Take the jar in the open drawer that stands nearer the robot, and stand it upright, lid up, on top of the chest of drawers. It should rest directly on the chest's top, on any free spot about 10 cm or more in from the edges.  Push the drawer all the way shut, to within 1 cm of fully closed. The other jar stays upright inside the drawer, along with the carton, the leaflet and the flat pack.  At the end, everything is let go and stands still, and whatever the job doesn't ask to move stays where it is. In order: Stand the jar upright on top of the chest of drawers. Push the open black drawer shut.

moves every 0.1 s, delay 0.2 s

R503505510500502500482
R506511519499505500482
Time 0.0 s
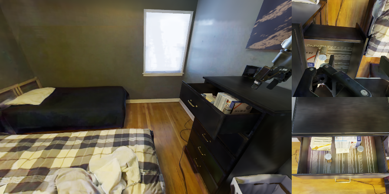C527 R635552369491597520402494481088e654500237

R512519535498517501484
R517526547496528502495
R518527550494537502500
R516525550493542501500
R512520547493544501500
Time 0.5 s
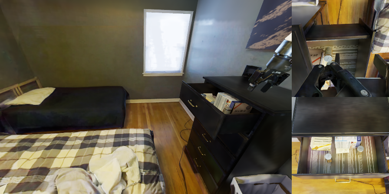C527 R639559378493598519400492504070e651496245

R510516545493544501500
R510514542494545502500
R511513541494545502500
R512513541494545502500
R512514542494545501500
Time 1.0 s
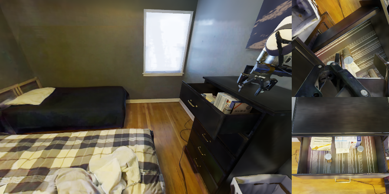C527 R643567391499599512418492557070e645490263

R513516543493545501500
R513519544493545501500
R515527549493544501500
R517534553493542501500
R516543551494530501500
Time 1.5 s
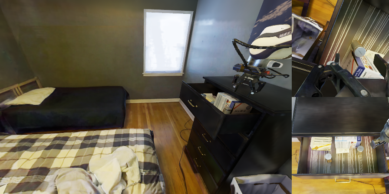C527 R648575405500600505463495593070e645489282

R514549548496518500500
R509543536498509500500
R505535525499505499500
R502517515500503499500
R501503509
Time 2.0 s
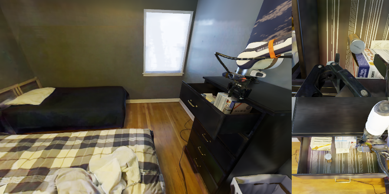C527 R652592417499600499487501599070e649491301

R501495507
R501493506
R501494504
R501496502
R501498501
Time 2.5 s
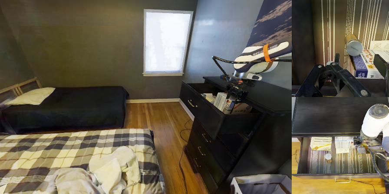C527 R652595420499600499488501599070e650492305

hold
hold
hold
hold
hold
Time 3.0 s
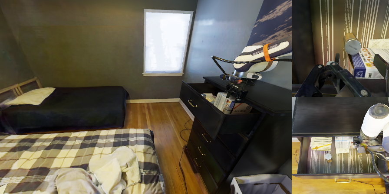C527 R653594421500600500489500599070e650493306

hold
R500511500
R501521500
R501535501
R500547502
R500551502
R500550501
R500540501
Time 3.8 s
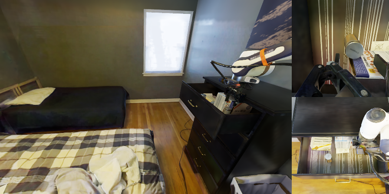C527 R653604421500600499489501599070e651494309

R500531501
R501522500
R501517500
R501511499502500500486
R501507499502500500486
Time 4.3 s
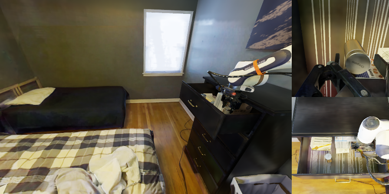C527 R653616421500600498489502599070e652496315

R502505499502500499488
R502504499
R502504498
R501503498
R501501498
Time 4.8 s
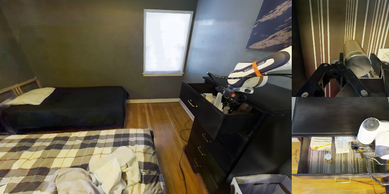C527 R653617422500600499489501599055e652497315

hold
R500498499
R499498499
R500498499
R500498499500500500460
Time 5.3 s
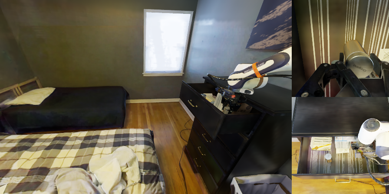C527 R653618421500600500489500599055e652497315

R500498498500500500460
R500499499500500500460
R500500499500500500460
R500499500500500501460
R500499500500500501460
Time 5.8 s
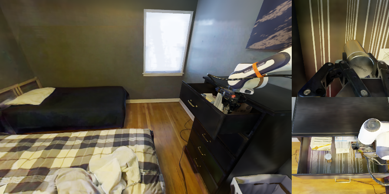C527 R653618421500600500489500599045e652496315

hold
hold
hold
hold
hold
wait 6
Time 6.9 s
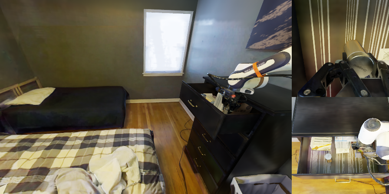C527 R653618421500600500489500599045e652496315

hold
hold
hold
hold
R499491500
